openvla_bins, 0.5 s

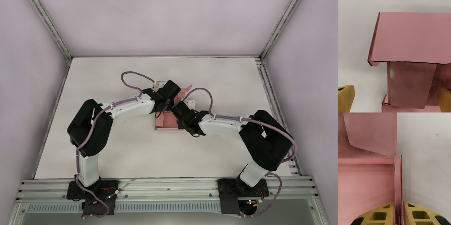R 82 30 915, -2 -11 99, 100 -3 2, 7. L -49 -46 914, -7 -10 99, 100 -3 7, 81. Camera 852, 0 -49 -87

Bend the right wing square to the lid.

128 128 128 128 128 128 10 128 129 121 129 128 128 190
